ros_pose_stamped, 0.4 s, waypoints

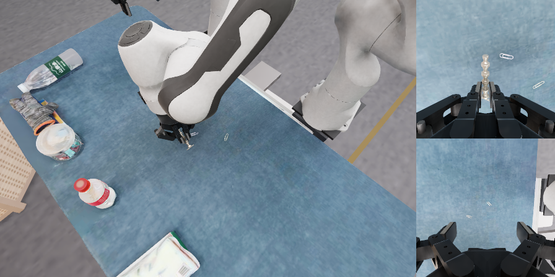R 321 -253 285, -5 1 -100, -100 2 5, 85. L 438 34 78, -6 19 -98, -99 14 9, 11. Camera 590 308 661, -31 -34 -89, -74 67 0
right_pose: {position: {x: 0.3208, y: -0.2535, z: 0.2850}, orientation: {x: 0.700, y: -0.714, z: -0.021, w: 0.014}}
right_gripper: {position: 0.0849}
left_pose: {position: {x: 0.4376, y: 0.0338, z: 0.0778}, orientation: {x: -0.651, y: 0.752, z: 0.091, w: 0.039}}
left_gripper: {position: 0.0108}

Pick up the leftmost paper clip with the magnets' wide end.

left_pose: {position: {x: 0.4548, y: -0.0106, z: 0.0542}, orientation: {x: -0.703, y: 0.690, z: 0.131, w: 0.108}}
left_gripper: {position: 0.0004}
